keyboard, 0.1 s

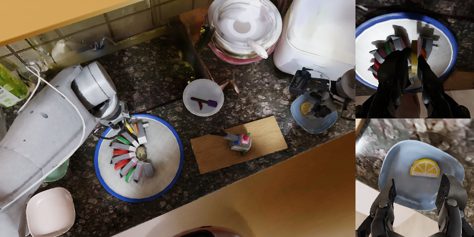R 413 763 301, -14 99 6, 49 2 87, 61. L -150 731 244, 13 99 5, 85 -14 51, 7. Camera 812, 0 94 33, 100 0 0

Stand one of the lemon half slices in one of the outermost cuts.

R> d2 f1 e1 l1 L> x7
